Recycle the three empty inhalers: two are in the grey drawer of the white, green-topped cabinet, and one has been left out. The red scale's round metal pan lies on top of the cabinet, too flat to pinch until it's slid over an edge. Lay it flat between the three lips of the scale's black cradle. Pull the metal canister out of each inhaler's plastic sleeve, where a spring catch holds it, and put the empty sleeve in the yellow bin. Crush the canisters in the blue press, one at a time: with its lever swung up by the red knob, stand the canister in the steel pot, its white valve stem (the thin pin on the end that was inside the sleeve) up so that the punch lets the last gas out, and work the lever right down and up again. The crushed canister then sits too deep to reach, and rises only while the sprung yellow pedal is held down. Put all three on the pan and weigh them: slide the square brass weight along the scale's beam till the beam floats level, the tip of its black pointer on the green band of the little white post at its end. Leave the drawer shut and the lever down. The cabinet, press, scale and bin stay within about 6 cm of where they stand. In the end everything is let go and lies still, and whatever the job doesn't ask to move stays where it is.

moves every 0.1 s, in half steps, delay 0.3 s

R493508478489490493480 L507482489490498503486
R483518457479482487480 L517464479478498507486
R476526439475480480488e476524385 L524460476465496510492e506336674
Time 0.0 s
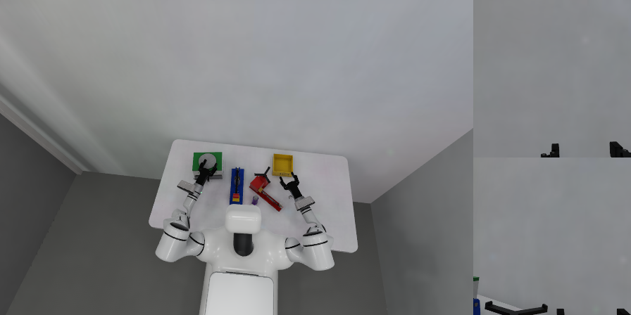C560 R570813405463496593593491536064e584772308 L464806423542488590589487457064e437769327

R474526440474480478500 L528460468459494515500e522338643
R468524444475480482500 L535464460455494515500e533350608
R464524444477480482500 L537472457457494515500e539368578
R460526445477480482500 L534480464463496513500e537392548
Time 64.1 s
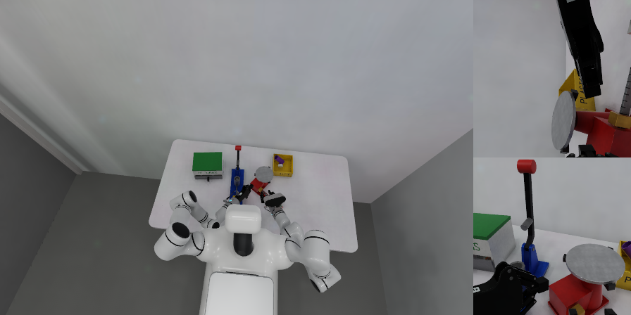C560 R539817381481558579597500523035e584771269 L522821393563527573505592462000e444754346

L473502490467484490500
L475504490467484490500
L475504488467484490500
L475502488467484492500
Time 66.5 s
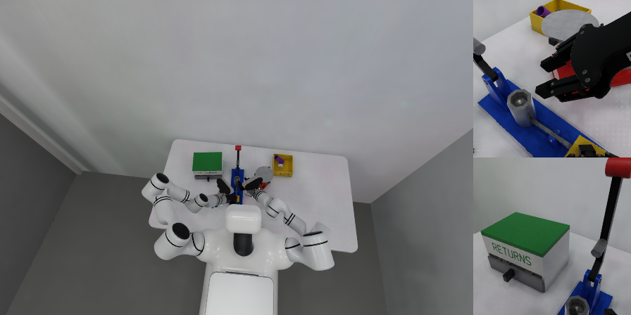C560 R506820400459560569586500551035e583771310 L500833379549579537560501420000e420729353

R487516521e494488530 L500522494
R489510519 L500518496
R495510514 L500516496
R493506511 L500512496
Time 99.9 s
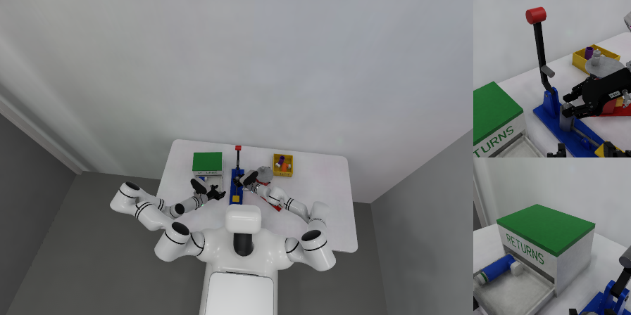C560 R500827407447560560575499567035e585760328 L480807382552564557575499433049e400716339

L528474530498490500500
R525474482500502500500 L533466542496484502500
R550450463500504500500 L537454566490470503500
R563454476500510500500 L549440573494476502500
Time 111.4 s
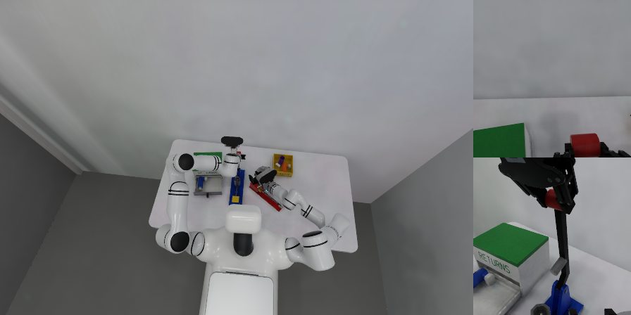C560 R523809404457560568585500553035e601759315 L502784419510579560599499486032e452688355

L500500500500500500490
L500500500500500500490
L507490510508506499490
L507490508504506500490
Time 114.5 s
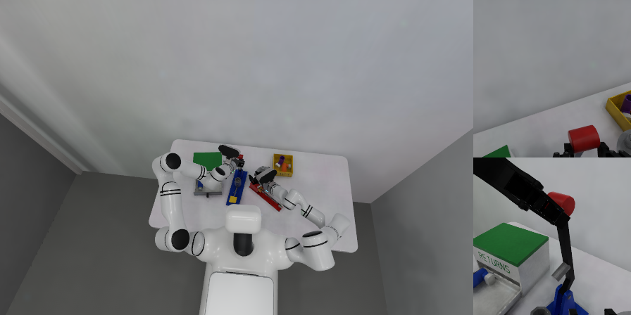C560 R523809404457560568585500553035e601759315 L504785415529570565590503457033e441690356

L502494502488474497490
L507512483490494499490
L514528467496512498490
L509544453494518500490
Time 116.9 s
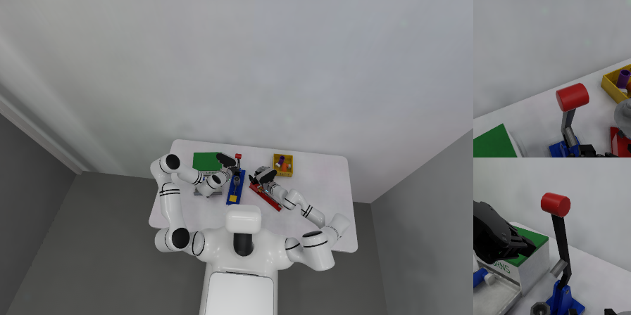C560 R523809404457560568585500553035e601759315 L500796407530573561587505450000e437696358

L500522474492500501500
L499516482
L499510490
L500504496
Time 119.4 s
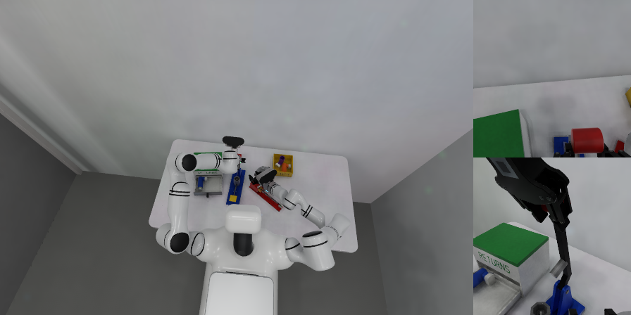C560 R523809404457560568585500553035e601759315 L502788416510586550598500481032e454686354

L507500520504502498505
L511500537508500497500
L511500541508500497500
L507500522
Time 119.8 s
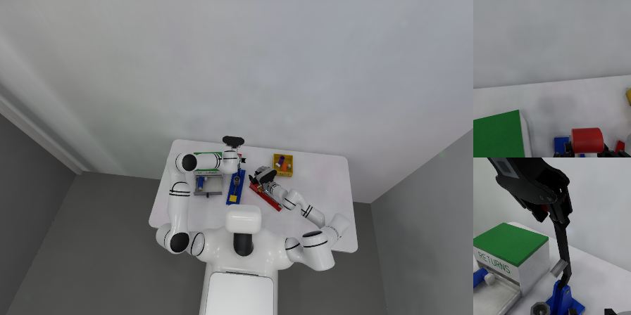C560 R523809404457560568585500553035e601759315 L502788417510586551598500481032e455686354

L505502518
L507502522504500500500
L507504522
L505504516504500498500
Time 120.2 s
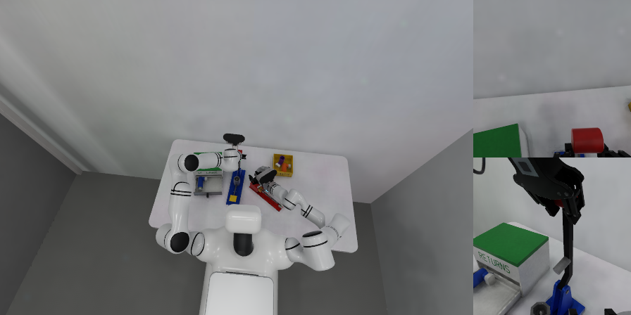C560 R523809404457560568585500553035e601759315 L504788423511583554598500481032e456689355

L505504514
L505502514
L505502514502502500500
L505502512
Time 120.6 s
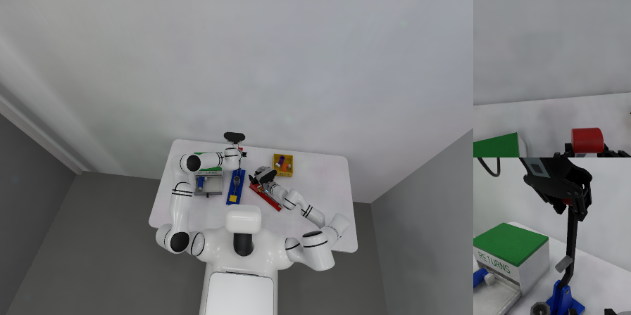C560 R523809404457560568585500553035e601759315 L504788427511582556598500482032e457691356

L505502508
hold
L502500500500500500514
L502500500500500500514
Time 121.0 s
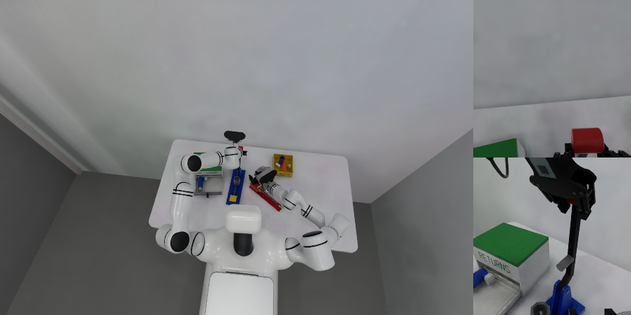C560 R523809404457560568585500553035e601759315 L505789429511581557598500481032e457692357

L502500500502500500510
hold
hold
hold
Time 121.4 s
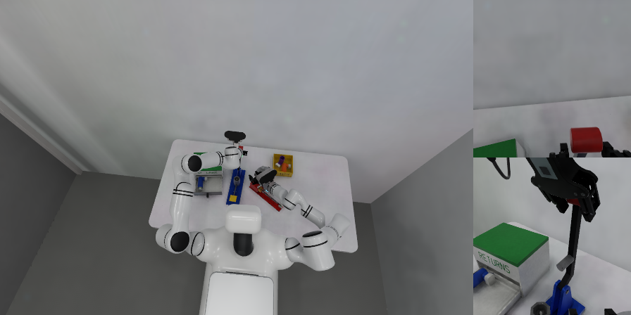C560 R523809404457560568585500553035e601759315 L505789429511581557598499481044e458693357

hold
hold
hold
hold
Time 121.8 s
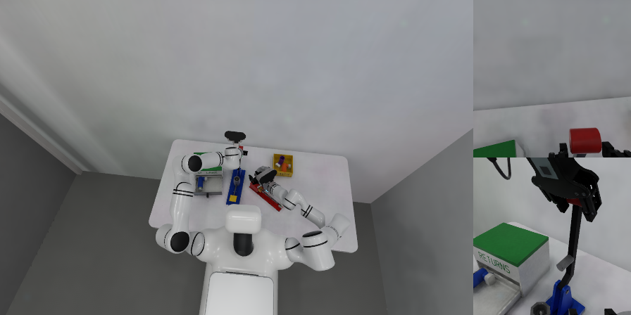C560 R523809404457560568585500553035e601759315 L505789429511581558598500481045e458693357

hold
L494488472500504500500
L488476447500508500500
L487470455500510500500
L488498465502514498500
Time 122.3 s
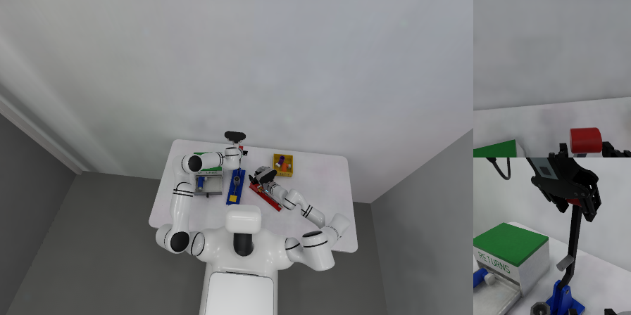C560 R523809404457560568585500553035e601759315 L505789428511581557598500481045e457692356

L487532459502516498500
L485550449500520500500
L490528471500514500500
L488528473500514500460
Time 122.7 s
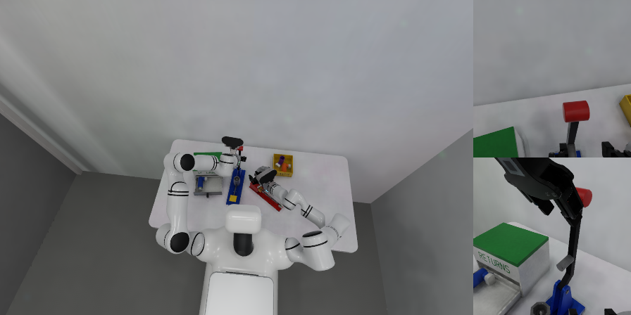C560 R523809404457560568585500553035e601759315 L503788418517581556596499473045e452686354

L489538463502520500460
L487550449500524500468
L487548451500524500488
L487548451502524500500
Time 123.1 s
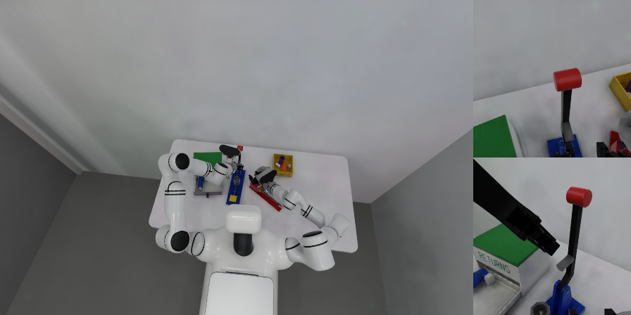C560 R523809404457560568585500553035e601759315 L502797408525581554591499458012e445690356

L487544455502520498500
L487546455500520498500
L487548451500522500500
L489548449498522500500
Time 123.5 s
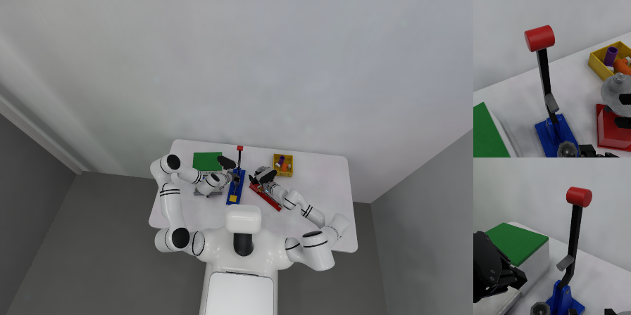C560 R523809404457560568585500553035e601759315 L500805399534580550583500444000e436699358

R474512494 L488550447498522498500
R447526490 L489550449500522498500
R431532483 L488552447500522500500
R433534488 L491552460500516500500
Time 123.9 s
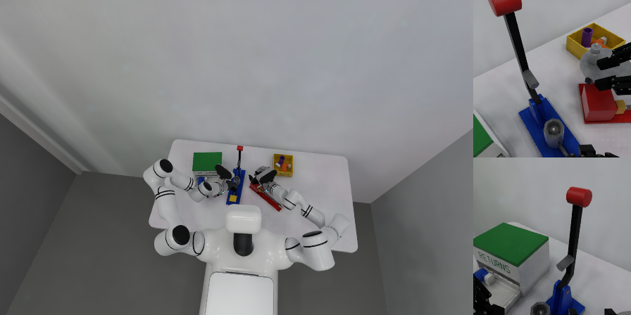C560 R522809404458560568585500553035e600760315 L498814390542579544572500431000e427709357

R431536493 L492554476498510500500
R435532494e433530494 L493550480498508500500
R447532514 L495550486
R462536535 L497554490
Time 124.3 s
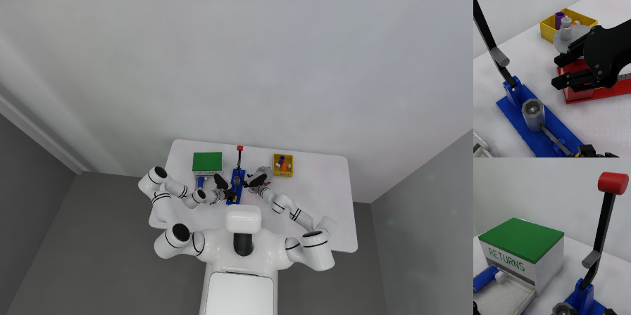C560 R510816402458560568585499553035e589767314 L497824381548579538562500421000e420719354

R476530538 L500548494
R478518528 L500542494
R487508515 L500530498
R492502505e501488520 L500520498e508512499
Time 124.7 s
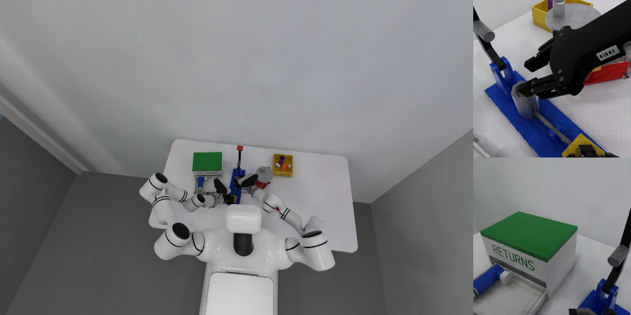C560 R501824407458560568585500553035e579770316 L496836378549579536559500419000e419729352

R496498500e505490518 L498510500
R502498502 L498504500
R502500502500500498474
R500500500500500498474
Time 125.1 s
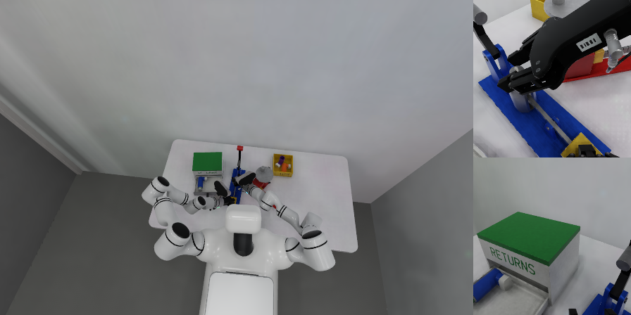C560 R499825408457560568585501553035e577769319 L496840378550579536559499420000e420733351

R498498500500500500484
R498498500500500500491
R500498500500500500491
R500498500500500500491
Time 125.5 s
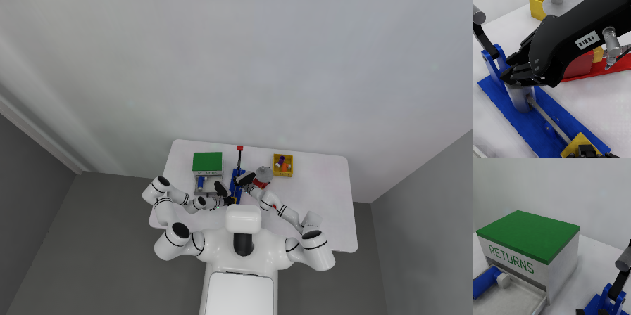C560 R499826408458560568585500553019e577768320 L496840378550579536559499420000e420733351

R500490500
R500480500
R500456500
R502438500
R536436498500504500490 L498468502
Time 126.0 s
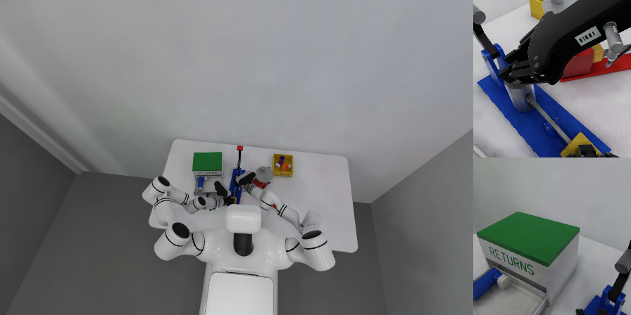C560 R499823408458560568585499553019e579768321 L496840378549579536559499420000e420733351

R574444497500510500490 L498434502
R586458498500510498490 L486432495500494500538
R576468499500510498490 L471448486498488502538
R568472499500508498490 L467458480496486502528
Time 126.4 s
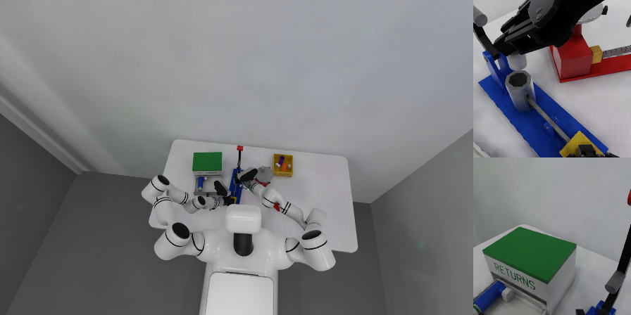C560 R503812408458560568586500552019e583765322 L496836377549580535560499420000e420730352

R568474499500508500490 L463466484496484502509
R572474501500508500490 L455478481494480502500
R572478501500508498490 L453484481494478502500
R573484509500508498490e532492474 L453492489494478502500
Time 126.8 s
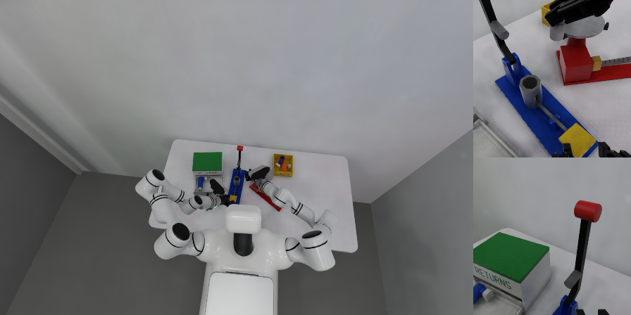C560 R519804407463560571589500546019e594762319 L489826374544581538568497426036e417720352

R575492515500508498490e528494472 L454496499494476504500e496486498
R571498513498510500490 L458496503496478504500e500486500
R547528511 L461500515496478502500
R525558512 L452508525494472502500
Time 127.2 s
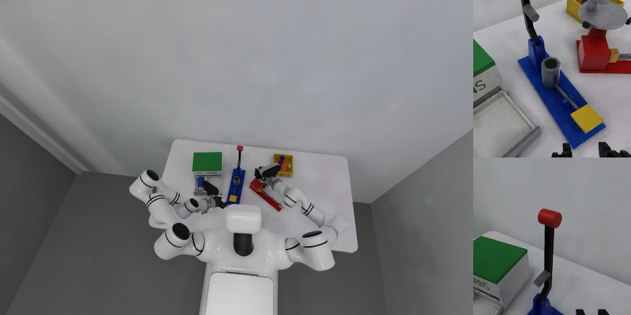C560 R533800409467560573591500541019e601759315 L479825371535584540580496440037e413717351

R512550503 L465504522496480502500
R504518500e491512487 L467502520496480502500
Re493508490 L456504525494472504500
L444506528492468505500
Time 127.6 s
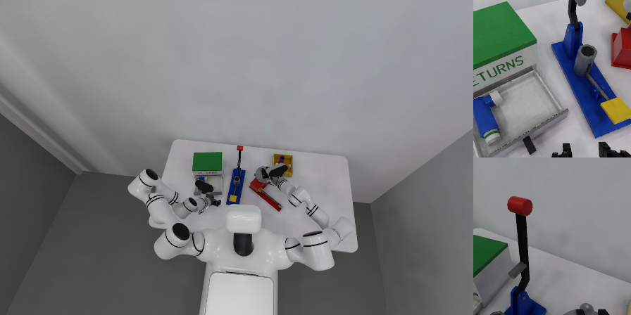C560 R539807411469561573592500539019e603759312 L471826374527587542588496452037e413715351

L444504526492468505500
L447502524494470504500
L459500521496476502500
L467500516496480502500
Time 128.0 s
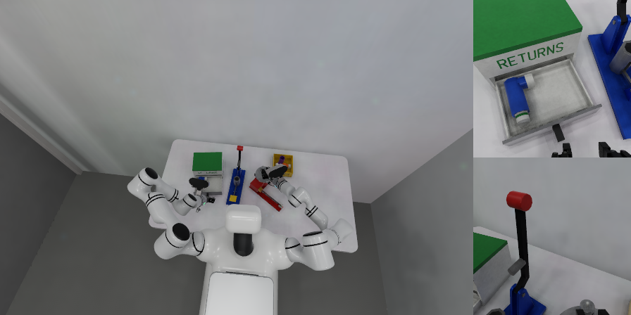C560 R539808411469560573592500539019e602761311 L461828377515590541596496472037e413713351

L483500511498490502500e510488505
L489500509498492500500
L489500509498492500500
L487500509498490502500
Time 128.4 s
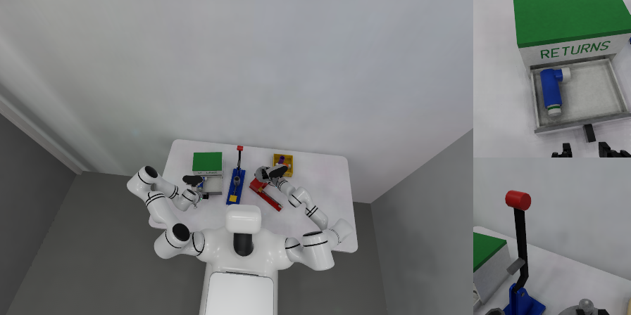C560 R539808411469561573592500539019e602761311 L451829381505592539599499490037e414710351

L487498509500492502500
L491498509500494500500
L488500507498492500500
L488500507498492500500
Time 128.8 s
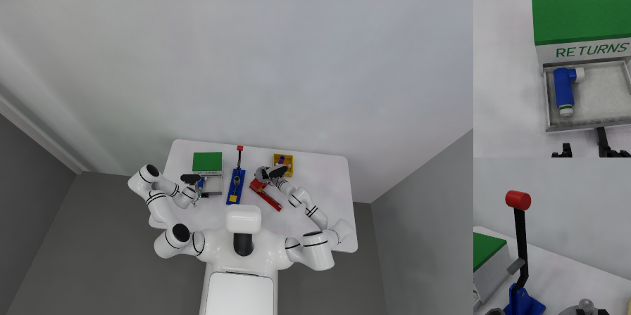C560 R539808411469561573592500539019e602761311 L448829382502592538600499496037e416709352

L492498507
L496498504
L500498504
hold
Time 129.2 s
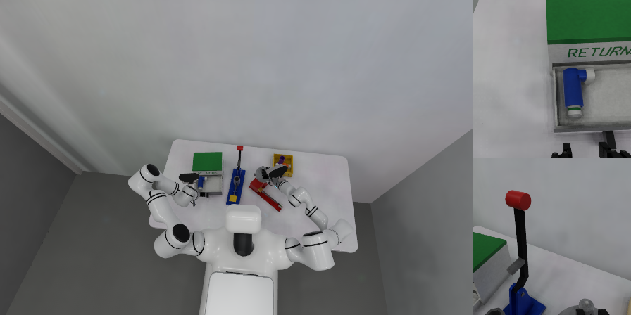C560 R539808411469561573592500539019e602761311 L446830383500593537600500501037e416708352

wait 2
R500510500
R500518500502500502490
R500516500 L504508528490500505500
R500512498 L504520556482500507500
